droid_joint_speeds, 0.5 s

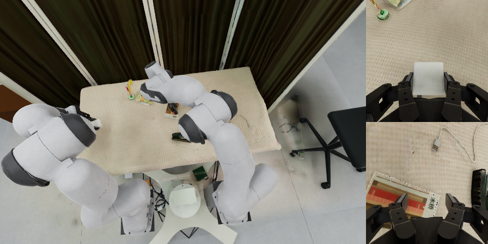R joints 30 45 -2 -87 -5 103 70, 522 5 49, -36 -32 -87, -92 -3 39, 62. L joints 20 16 19 -129 -43 123 95, 436 472 111, 17 -51 -85, -95 -32 1, 45. Camera -22 -8 1104, 39 -2 -92, -9 -100 -1

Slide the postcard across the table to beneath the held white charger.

[-0.02, 0.00, -0.01, 0.00, -0.01, 0.01, -0.03, 0.27, 0.00, 0.00, 0.00, 0.00, 0.00, 0.00, 0.00, 0.94]
